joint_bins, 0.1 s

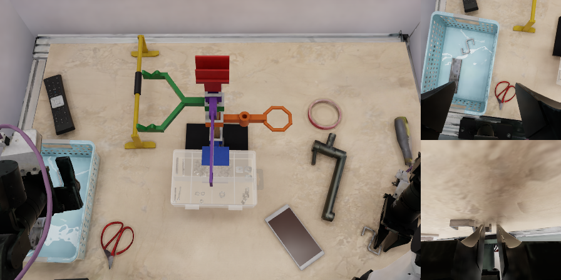R joints -31 104 53 -59 2 -5, 141 -399 11, -31 15 -94, -44 -90 1, 17. L joints 3 46 64 -59 -4 -3, 213 324 257, 74 10 -67, 13 -99 -1, 88. Camera -7 1 983, 40 2 -92, 0 -100 -2

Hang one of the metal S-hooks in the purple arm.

128 128 128 128 128 128 0 128 128 128 128 128 128 253
